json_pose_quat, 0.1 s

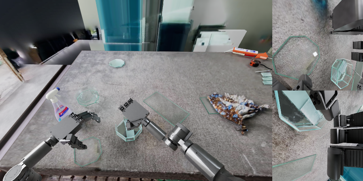R 509 45 99, 38 12 -92, -87 -28 -40, 0, tips -61 -86 116, -59 -93 117, -31 -93 95, -6 -90 65. L 393 261 102, -6 -35 -94, 99 -15 -1, 123, tips -62 49 146, -92 187 127, -70 213 122, -11 105 32. Base. Camera 58 1 730, 73 0 -69, 0 -100 -1
{"right": {"position": [0.509, 0.045, 0.099], "rotation": [0.165, -0.791, 0.576, -0.119], "gripper": 0.000, "thumb": [-0.061, -0.086, 0.116], "index": [-0.059, -0.093, 0.117], "middle": [-0.031, -0.093, 0.095], "ring": [-0.006, -0.090, 0.065]}, "left": {"position": [0.393, 0.261, 0.102], "rotation": [0.113, 0.746, 0.642, -0.139], "gripper": 0.123, "thumb": [-0.062, 0.049, 0.146], "index": [-0.092, 0.187, 0.127], "middle": [-0.070, 0.213, 0.122], "ring": [-0.011, 0.105, 0.032]}, "base": [0.000, 0.000, 0.000]}

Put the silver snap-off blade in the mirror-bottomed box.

{"right": {"position": [0.508, 0.045, 0.096], "rotation": [0.166, -0.792, 0.576, -0.120], "index": [-0.060, -0.094, 0.118]}, "left": {"rotation": [0.113, 0.746, 0.642, -0.138], "gripper": 0.124, "thumb": [-0.062, 0.050, 0.146]}, "base": [0.000, 0.000, 0.001]}
